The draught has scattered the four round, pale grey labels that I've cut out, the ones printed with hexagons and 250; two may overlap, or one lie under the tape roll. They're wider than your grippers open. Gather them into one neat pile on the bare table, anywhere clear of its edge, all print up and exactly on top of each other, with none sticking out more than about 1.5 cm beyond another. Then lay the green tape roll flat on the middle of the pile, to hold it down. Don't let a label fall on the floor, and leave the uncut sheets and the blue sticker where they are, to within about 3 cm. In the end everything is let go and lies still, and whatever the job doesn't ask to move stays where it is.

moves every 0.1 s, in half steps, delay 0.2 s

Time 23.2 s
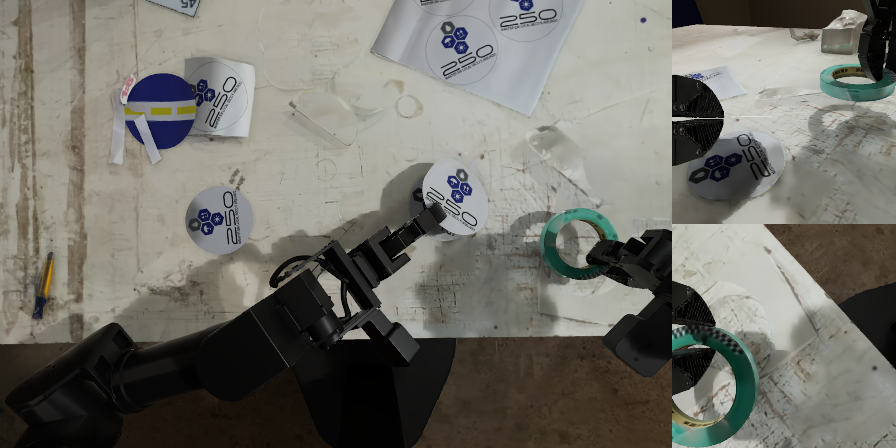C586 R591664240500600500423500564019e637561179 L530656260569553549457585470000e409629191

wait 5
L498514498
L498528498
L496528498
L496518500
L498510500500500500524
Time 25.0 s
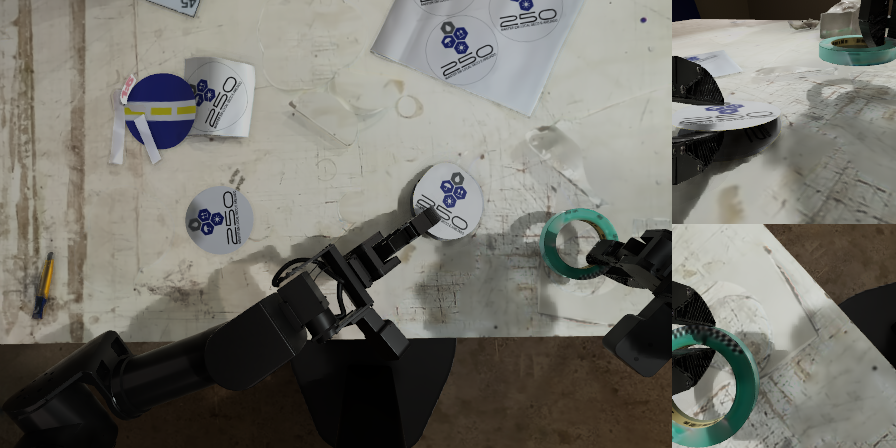C586 R591664240500600500423500564019e637561179 L528669258570552549457585470023e407628188

L469498478
L430482502503508522500
L393468525509516542500
L375462548515518545511
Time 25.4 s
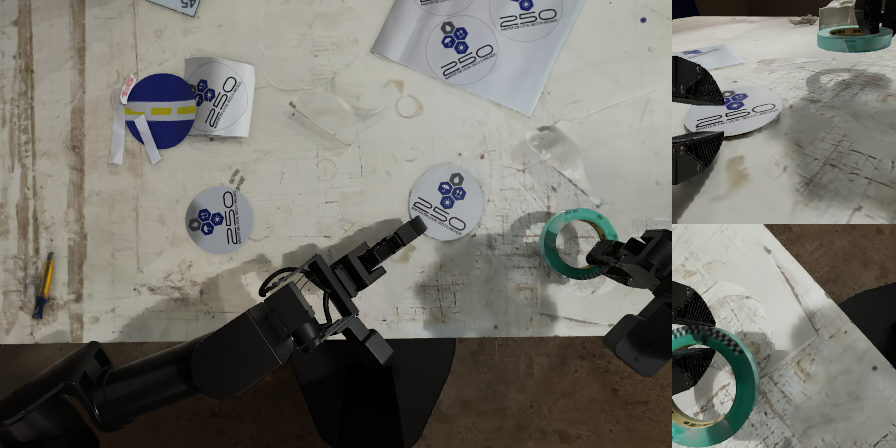C586 R591664240500600500423500564019e637561179 L521671254569556547453583470023e401624186

L373476544513518545511
L369486546513518545517e449422513
L369490546513518545512e458430507
L365498547513516547516
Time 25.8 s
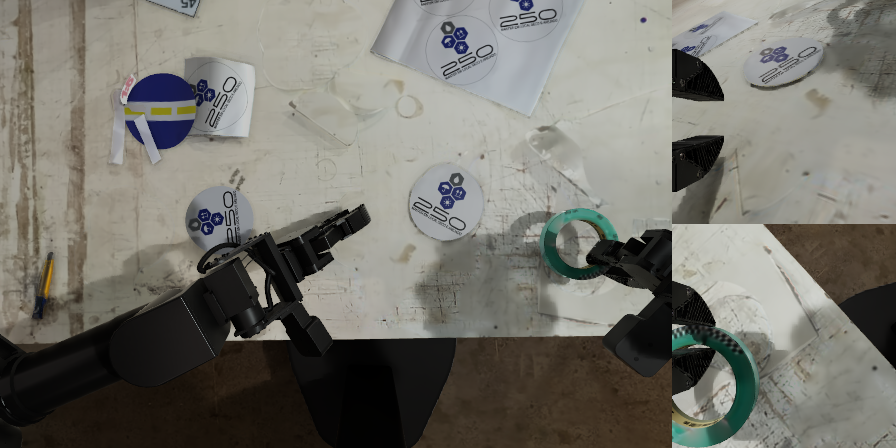C586 R591664240500600500423500564019e637561179 L496667260554573542425564483033e388608191

L365500547511516547511
L367502544511518547516
L367504546511518547511
L380510542511516543507
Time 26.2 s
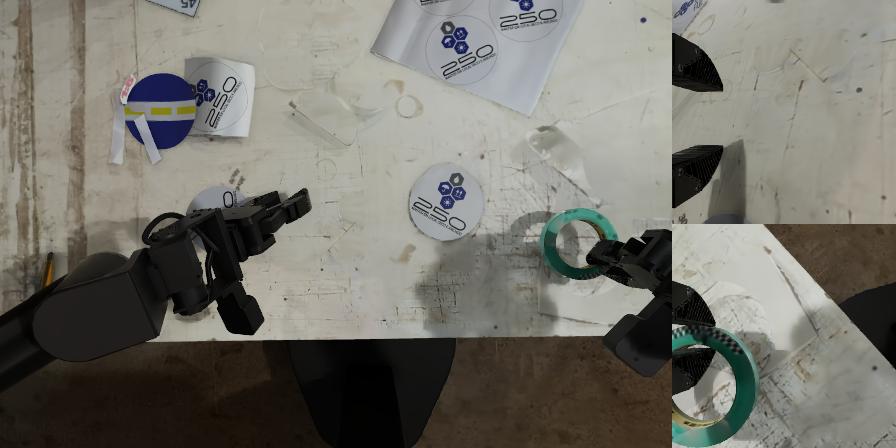C586 R591664240500600500423500564019e637561179 L469668267532585542407536499051e381595193

L394512537510512537500
L425520523506510528500
L449524515503508522500
L478514507503504510500
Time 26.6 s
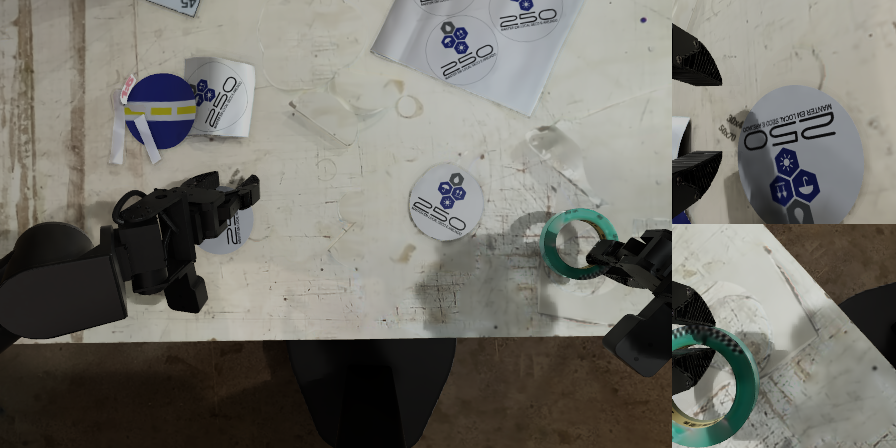C586 R591664240500600500423500564019e637561179 L446671274511588546401507512059e379589194

L496502502
hold
hold
hold
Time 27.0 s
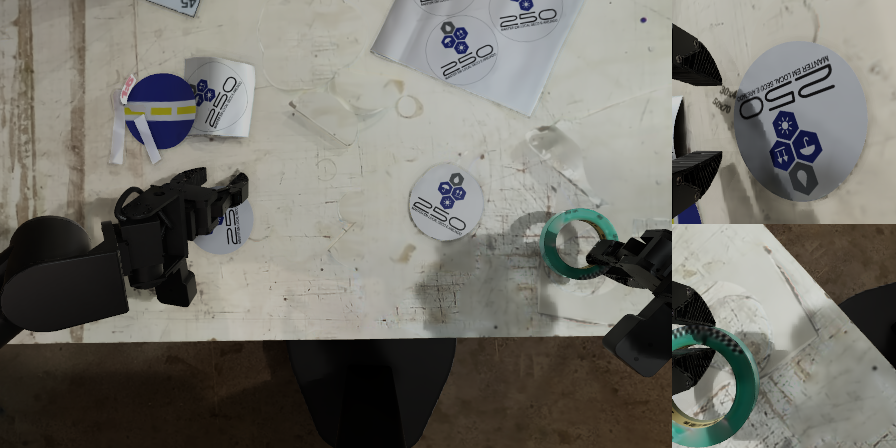C586 R591664240500600500423500564019e637561179 L441673276507588546401500514059e379590194

L500508500
L500518502
L500518500
L502512498
L502508494
L501506486
